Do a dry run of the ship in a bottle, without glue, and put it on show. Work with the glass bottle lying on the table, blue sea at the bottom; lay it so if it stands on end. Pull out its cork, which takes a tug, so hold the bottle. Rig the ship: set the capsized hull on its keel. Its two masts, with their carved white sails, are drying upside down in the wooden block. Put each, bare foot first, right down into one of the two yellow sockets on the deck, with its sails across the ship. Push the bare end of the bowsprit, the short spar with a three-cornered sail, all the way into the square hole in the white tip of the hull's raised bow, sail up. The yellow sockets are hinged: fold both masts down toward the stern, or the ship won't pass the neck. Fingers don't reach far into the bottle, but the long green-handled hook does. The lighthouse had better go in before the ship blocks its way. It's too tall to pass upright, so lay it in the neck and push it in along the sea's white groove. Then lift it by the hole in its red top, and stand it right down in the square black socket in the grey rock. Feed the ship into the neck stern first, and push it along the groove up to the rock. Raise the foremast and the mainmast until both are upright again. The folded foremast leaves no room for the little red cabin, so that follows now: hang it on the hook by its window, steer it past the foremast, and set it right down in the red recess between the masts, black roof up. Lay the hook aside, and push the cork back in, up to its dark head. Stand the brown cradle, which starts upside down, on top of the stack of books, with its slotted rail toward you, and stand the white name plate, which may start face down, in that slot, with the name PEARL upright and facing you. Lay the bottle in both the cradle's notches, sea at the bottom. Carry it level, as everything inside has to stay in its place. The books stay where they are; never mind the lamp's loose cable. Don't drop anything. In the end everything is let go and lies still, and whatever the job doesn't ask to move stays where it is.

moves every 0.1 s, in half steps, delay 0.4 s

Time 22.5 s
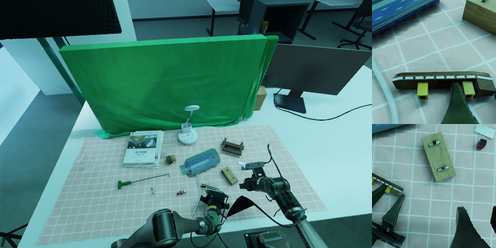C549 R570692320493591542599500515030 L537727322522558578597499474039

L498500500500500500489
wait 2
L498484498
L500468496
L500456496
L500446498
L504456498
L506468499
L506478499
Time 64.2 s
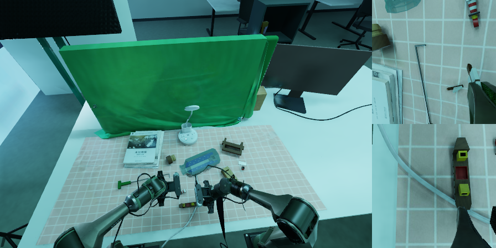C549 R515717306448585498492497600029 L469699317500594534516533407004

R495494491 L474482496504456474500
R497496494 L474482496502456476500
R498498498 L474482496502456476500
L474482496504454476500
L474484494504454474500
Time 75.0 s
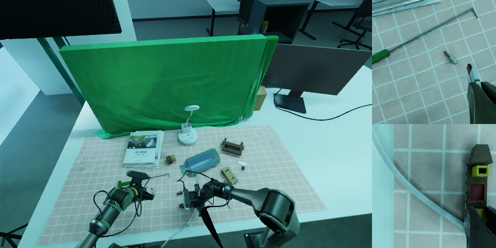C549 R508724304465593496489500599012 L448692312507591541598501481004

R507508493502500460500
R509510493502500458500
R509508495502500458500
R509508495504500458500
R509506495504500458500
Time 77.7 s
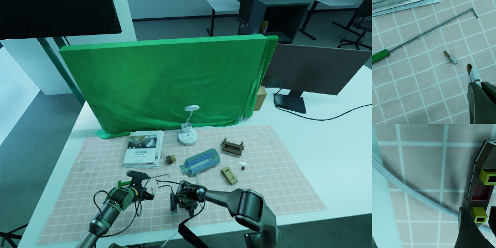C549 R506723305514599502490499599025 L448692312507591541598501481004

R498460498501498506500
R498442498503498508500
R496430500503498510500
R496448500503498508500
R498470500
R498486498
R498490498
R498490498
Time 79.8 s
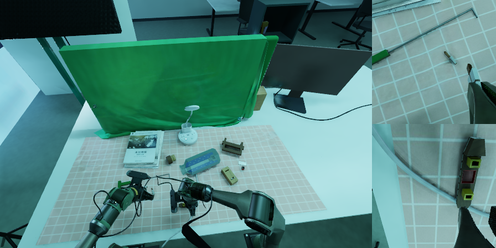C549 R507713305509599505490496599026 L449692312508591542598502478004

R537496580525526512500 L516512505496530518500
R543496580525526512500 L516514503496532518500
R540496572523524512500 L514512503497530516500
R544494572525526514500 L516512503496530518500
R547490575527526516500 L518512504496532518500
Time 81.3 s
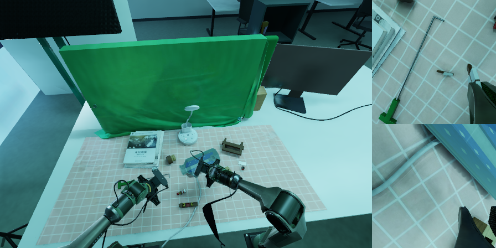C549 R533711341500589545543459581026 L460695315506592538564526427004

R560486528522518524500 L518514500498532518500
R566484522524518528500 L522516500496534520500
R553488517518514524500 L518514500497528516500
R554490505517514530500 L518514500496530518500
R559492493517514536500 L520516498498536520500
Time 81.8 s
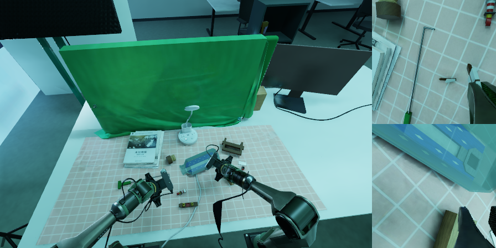C549 R546709349497582558559455567026 L464696316505592538544532416004

R561498471514516543500 L526516498498542522500
R554504457512514547500 L528518499500544524500
R534510439506512549500 L530518497500544524500
R521514428499510550500 L528518497500544524500
R505510448497504536500 L518514498498530518500
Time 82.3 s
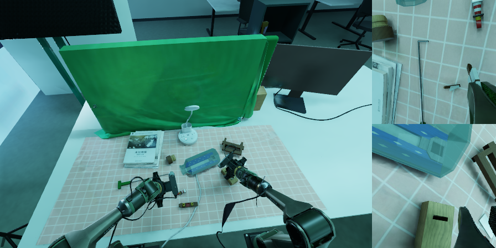C549 R559707349491573568575460553026 L468697316504593537521535409004

R493514443493502535500 L516514495498530518500
R488518435491502537500 L520516496498532520500
R487516441491504533500 L516516495498526518500
R487510465494500522500 L518516496498530518500
R491502487499500512500 L523516494498534520500
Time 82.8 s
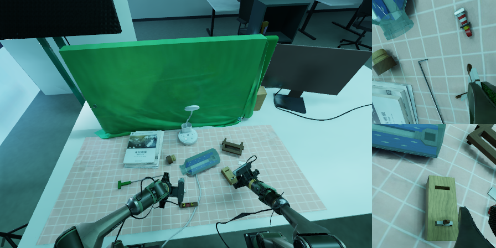C549 R566709338477566571587482545026 L475699316504593538491538408004

R494500495499500506500 L529518493500542524500
R494500495 L529520491500544526500
R496500498 L529520491500544526500
R496502498 L529520489500544526500
R496502498 L529518489502544524500
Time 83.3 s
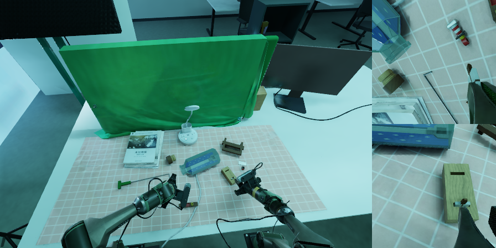C549 R565711330469565569590496544026 L480700316503592538468537413004

L529518489502544524500
L531520489502544526500
L531520487502544526500
L530520485502544526500
L530520485502544526500
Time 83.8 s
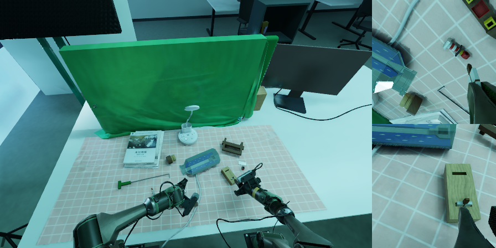C549 R565711330468565569590496544026 L487702314502592539439532428004

L530520485502544526500
L530520485504544526500
L528522482504544526500
L528522482504544526500
L526522484504538524500
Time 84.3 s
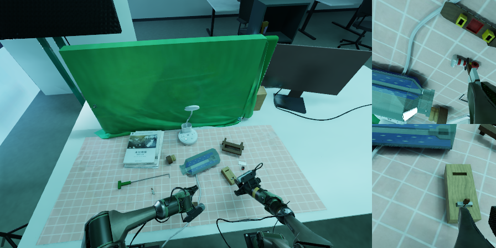C549 R565711330468564570590497544026 L495705312502591541416524451004

L521522486502532522500
L515522487502526520500
L509520491503520516500
L501520494501512512500
L496522498501506510500
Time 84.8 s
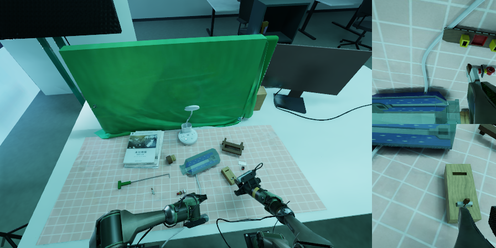C549 R565711330468564569590497544026 L503707308502590543403513478004

L494526499499504508500
L494530497499504506500
L492528497499502506500
L492524497497502506500
L490520497497500506500
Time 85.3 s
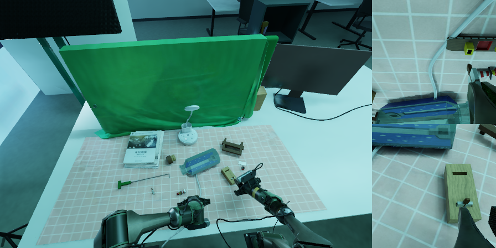C549 R565711330468564569590497544026 L505710307501590544401507488004

L490518497497500506500
L490518497497500506500
L490518495497500506500
L492514497
L494510497
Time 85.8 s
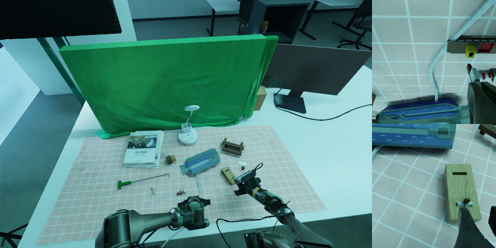C549 R565711330468564569590497544026 L505711307501589545401507489004

L498504500
hold
hold
hold
L498502500502500502500
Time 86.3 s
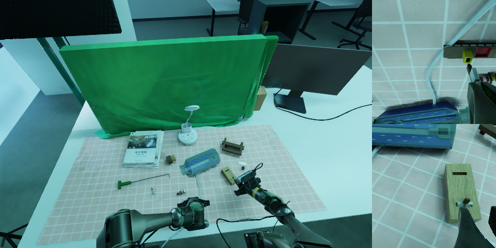C549 R565711330468564569590497544026 L504713307499590544401505489004

L498504502
L498504502502498504500
L498504500502496504500
L500502500
hold
L500498502
L500500504
L500504504
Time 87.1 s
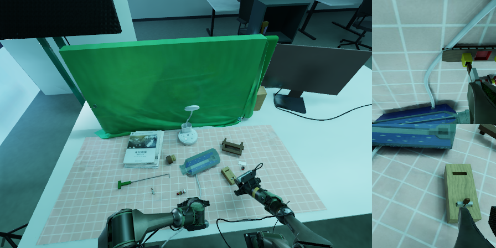C549 R565711330468564569590497544026 L504715307497590544401503488004

L500508502
L500512502
L500516500
L500518500
L500518500
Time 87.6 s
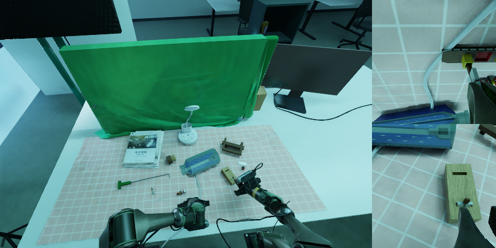C549 R565711330468564569590497544026 L504715307497590544401503487004

L500512500
L500508500
L498508500
L498508500
L498508498
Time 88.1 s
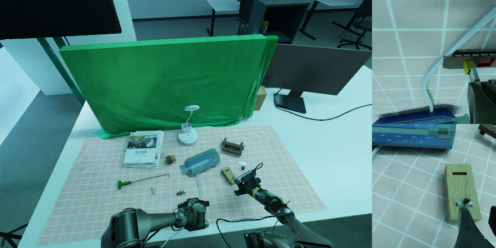C549 R565711330468564569590497544026 L504717307496589544401502487004

L498508498
L498508498
L498506498
L498506498
L498506498
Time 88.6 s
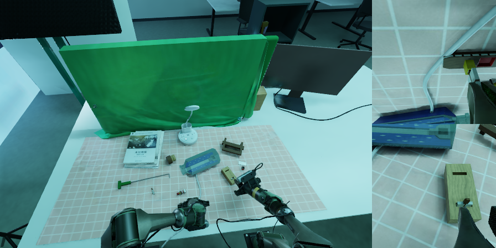C549 R565711330468564569590497544026 L504718308496589545401503487004

L498506498
L498506498
L498506498
L498506498500500502514
L498506498
L498502498500500502496
L502492502500500498493
L504490502
L504490502
L504490502
L504490502
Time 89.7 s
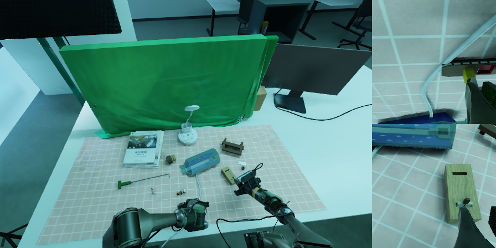C549 R565711330468564569590497544026 L503720307495590544401501487006

L504492502
L502492502500500498507
L500494502500500500507
hold
hold
hold
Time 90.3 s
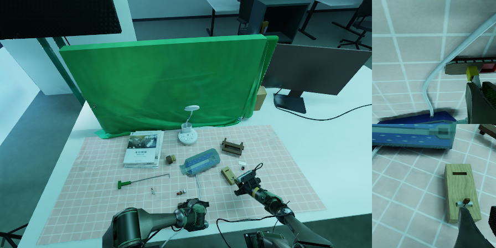C549 R565711330468564569590497544026 L503719307496589544401502487009

hold
L498502500500498502514
L498500500500498500514
L500502500500500500507
hold
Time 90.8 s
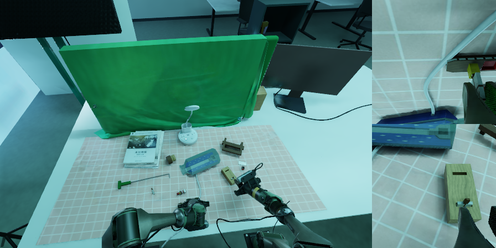C549 R565711330468564569590497544026 L504719307497589545401502488014

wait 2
L510498499
L520492498
L528490499
L530494497
L530504497
L530510499
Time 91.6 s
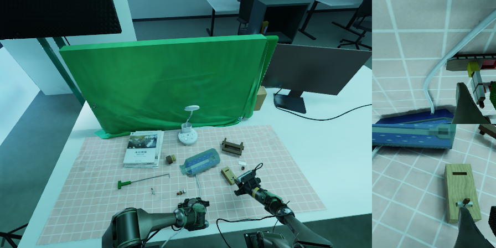C549 R565711330468564569590497544026 L504718308497589545401503487027

L530516499
L530520499
L528524497
L526526496
L522530496
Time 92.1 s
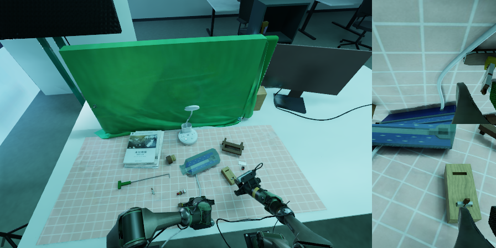C549 R565711330468564569590497544026 L510717309497589545401503486027

L518532498
L514524495
L514514497
L513488491
L511466487
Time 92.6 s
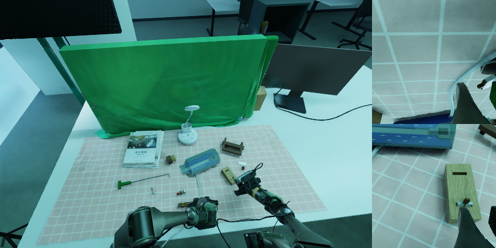C549 R565711330468564569590497544026 L514721309495590544401501487027

L510448483
L506436480
L503452486
L503474490
L501490494
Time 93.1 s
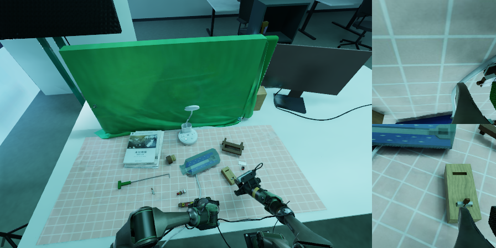C549 R565711330468564569590497544026 L516720308495589544401502486027

L503496494
L503496494
L502496496
L502496498
hold
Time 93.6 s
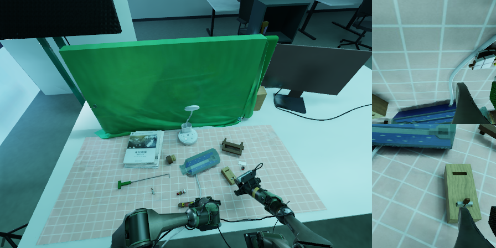C549 R565711330468564569590497544026 L516713307496590544401502486027

hold
hold
hold
R491516515496496498500 L497496528503500484500
R481532530494494495500 L495492554507498468500
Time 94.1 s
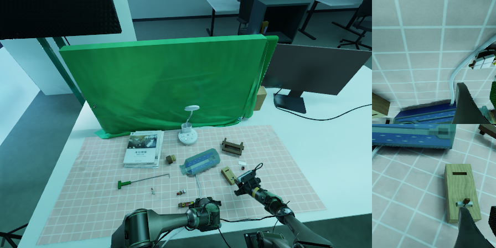C549 R565711330468564569590497544026 L516713306496589545401502487027

R478534542495492493495 L494488568508500457500
R482532545494494495495 L493486574510500455500
R489518531496496496493 L490480563510502453500
R494508518 L491478557510504453500
R497500508502496496494 L488474547508506453500
R497498506 L484470539508506453500
R497496506502498496493 L481466528508506453500
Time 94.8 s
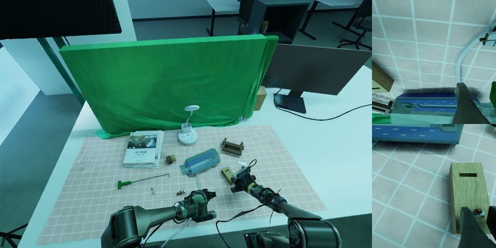C549 R562717335467569565589500546020 L514710316514587548404523487027

R498496504502498498494 L480464520508508453500
R500496504502498498495 L479462508506510452500
R500498502502498498495 L478460498507512450500
R502474502506502499495 L477458488506512452500
R502450502512504499495 L476456478506512452500
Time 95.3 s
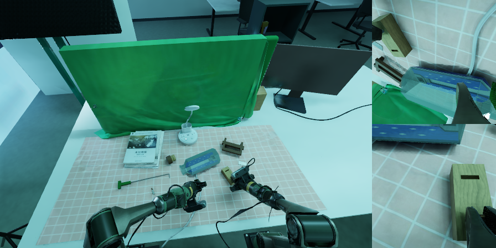C549 R561718336466569564588500547009 L510703325542574552416553491027

R505432507514514503500 L475454466504514452500
R507430509513520507500 L474454455504516452500
R511444515507530517506 L473454443502518452500
R514460519502538522500 L474452435500520452500
R516472518498540526500 L475454425500520452500
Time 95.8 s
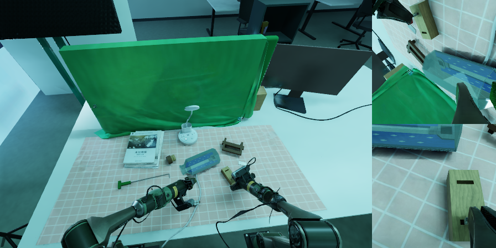C549 R561714337468567567589497545005 L504695324565554553436577500027

R519478516495542528500 L477456420500522454500
R513484509498530520500 L486470438499516466500
R509486507496528520500 L486470434499516468500
R510486505496528522500 L482468428497516468500
R508486505496524520500 L484474434497516470500
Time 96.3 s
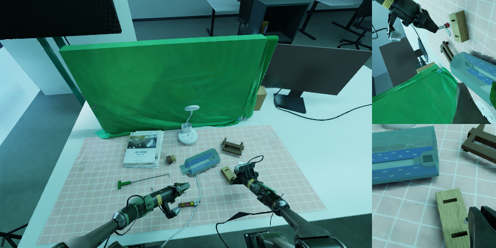C549 R563705340476562575596506526005 L497685314584529546463593509027

R506488503496528524500 L492484455496512480500
R504488500493530528500 L498494476495508489500
R504490498491534531500 L499500486495504493500
R503492494489536531500 L501502488494502495500
R499494492487534533500 L501502490494502495500
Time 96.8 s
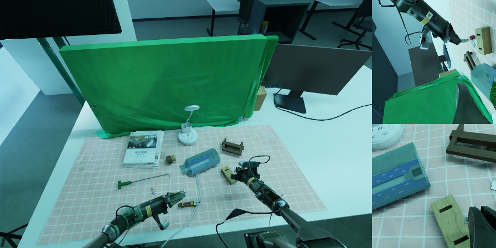C549 R564703342483562577598519506005 L494679303591510539483598513027

R495494491487534535500 L501502492494502495500
R489496489487534537500 L501502494494502495500
R487496485485534537500 L500500496
R482498482482532539500
R480498480482530539500
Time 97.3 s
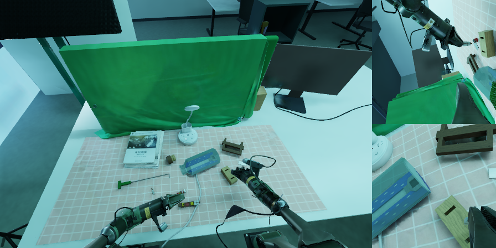C549 R564702342488565575591537482005 L493678301592509538485598513027

R474498478480528538500
R470498475481524536500
R464498473481522536500
R463498470479522536500
R459496470478522538500
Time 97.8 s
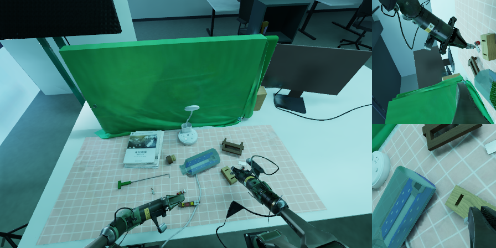C549 R561702339488571569572555457005 L494678300593507537488599512027

R457496468476522540500
R451494465476520540500
R447492463474518540500
R445488463474516540500
R443484461472516540500
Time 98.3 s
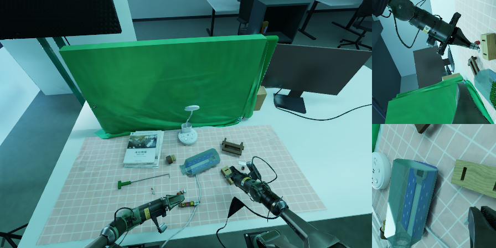C549 R554701335479577560549561438005 L494678301593507537488599511027

R440480458472514540500
R440478456470512539500
R438474454470512539500
R436472454470510539500
R434466452470508539500
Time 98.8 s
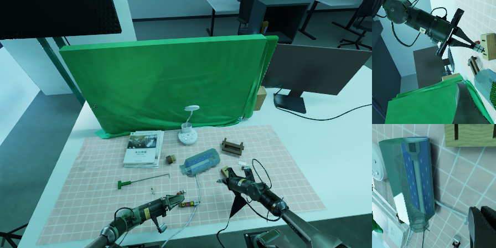C549 R543699328465580549525558423005 L494678300593507537488599512027

R434462452468506539500
R436456450468506539500
R436454448468504539500
R440452450468502537500
R448454455473502534500
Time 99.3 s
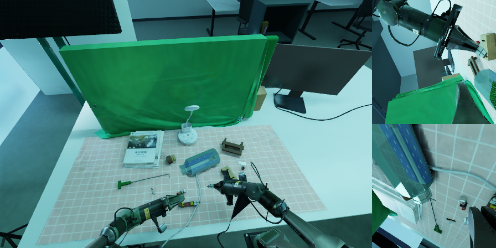C549 R531694321447577536505545411006 L494678300593507537487599512027

R457458460477500528500
R474472474484500519500
R480476478487500515500
R484478480489500513500
R484476480489500513500
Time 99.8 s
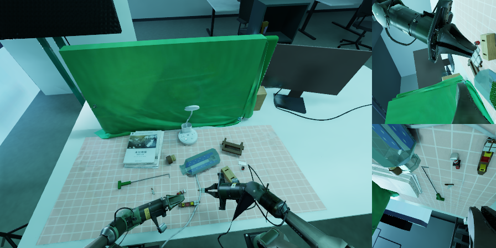C549 R520686313430568524494528404006 L494678300593507537487599512027

R484478480489500513500
R486480483489500511500
R488482483491500511500
R488482483491500509500
R488482483491498509500
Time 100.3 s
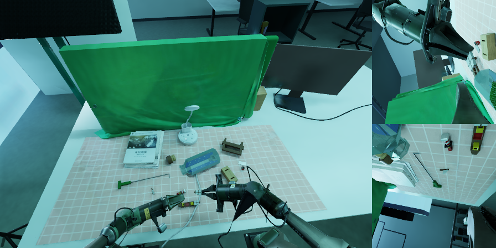C549 R517682310424563519492520402006 L494678300593507537487599512027

R491486485493498507500
R495488489495500506500
R497492492
R499494494
R500494496
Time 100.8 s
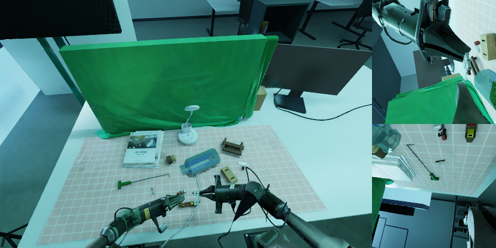C549 R514680308421559515492515401006 L494678300593507537487599512027

R500494496
R500496496
hold
hold
hold
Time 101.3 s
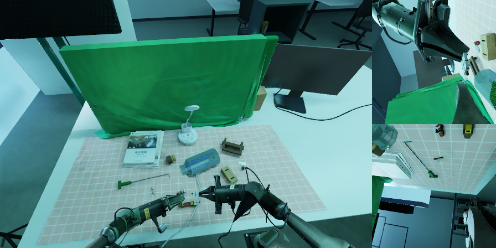C549 R514679307420558515492514401006 L494678300593507537487599512027

hold
L518502506500500502500
L533502511502500504500
L529502515
L528498523504496504495
L528498523504496504495
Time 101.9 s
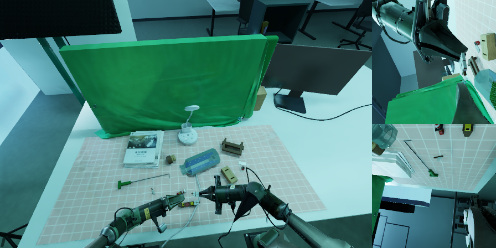C549 R514678307420558515491513401006 L494678300593507536488599511027

L528498523504496504500
L518498520504496504500
L516498518504496504500
L517498516504496504500
L519498516
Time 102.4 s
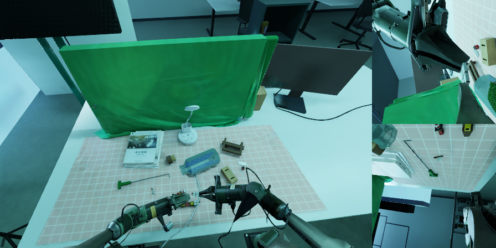C549 R514678307420558515491513401006 L500679302593510535486598511023

L519496516
L519496516
L517496514
L511496511502498504495
L505496511502498504495
